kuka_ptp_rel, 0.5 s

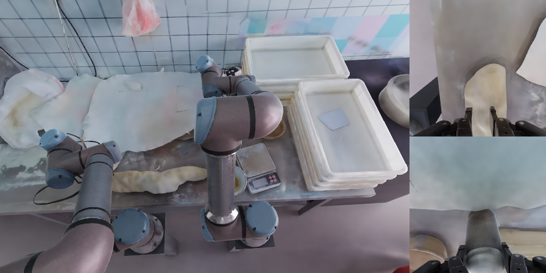R joints 91 -63 98 -127 -126 88, 619 -236 113, 3 -59 -81, 100 6 0, 48. L joints 108 -109 139 -110 -103 111, 222 373 108, -9 -27 -96, 100 -3 -8, 25. Camera -143 -32 1041, 50 -1 -86, -5 -100 -1

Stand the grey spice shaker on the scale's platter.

R: PTP_REL {A1 -0.50, A2 -3.46, A3 3.59, A4 -0.41, A5 0.01, A6 -0.49}
R: GRIP(8.2)
L: GRIP(24.5)
